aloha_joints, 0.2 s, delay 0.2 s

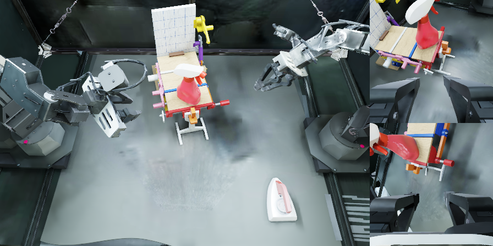R joints -37 -39 50 39 48 10, 72 -193 215, -6 71 -71, 39 -63 -67, 36. L joints -32 -21 36 52 66 -79, -18 146 239, 48 -59 -65, -84 -53 -14, 34. Camera -428 0 810, 54 2 -84, 2 -100 -1
[-0.551, -0.370, 0.635, 0.905, 1.143, -1.383, 0.56, -0.654, -0.681, 0.878, 0.678, 0.839, 0.180, 0.59]

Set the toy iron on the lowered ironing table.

[-0.386, -0.734, 0.636, 0.476, 1.125, -0.676, 0.57, -0.202, -0.764, 0.942, 0.118, 0.730, 0.945, 0.60]
